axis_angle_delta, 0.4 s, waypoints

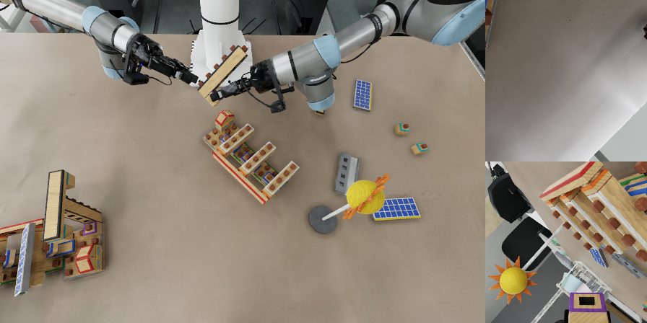R 312 -85 225, 50 84 -19, -71 28 -64, 43. L 357 -14 205, 4 -90 -44, 71 -28 64, 32. Camera 800 5 697, -43 7 -90, 6 100 5

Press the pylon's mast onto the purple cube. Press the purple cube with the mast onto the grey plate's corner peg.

right position: -3.8 -2.0 -2.9; rotation: 0.43 0.65 -0.63 17.4; gripper: 4.3
left position: 0.6 -1.3 -4.1; rotation: 0.37 0.68 0.64 21.2; gripper: 0.0
